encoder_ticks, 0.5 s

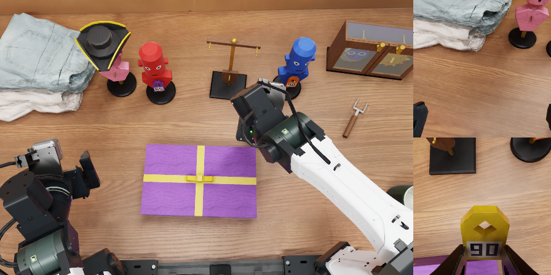R joints 34 86 67 -45 17 41, 322 -90 169, 51 -2 -86, -17 -98 -8, 27. L joints 25 34 33 -34 11 8, 233 321 201, 80 16 -58, 20 -98 1, 91. Camera 34 33 899, 33 -1 -94, -2 -100 0
2440,3028,2812,1533,2245,2517,27,2338,2437,2420,1655,2177,2136,91

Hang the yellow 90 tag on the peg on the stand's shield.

2501,3143,2717,1822,2413,2496,22,2338,2437,2420,1655,2177,2136,91
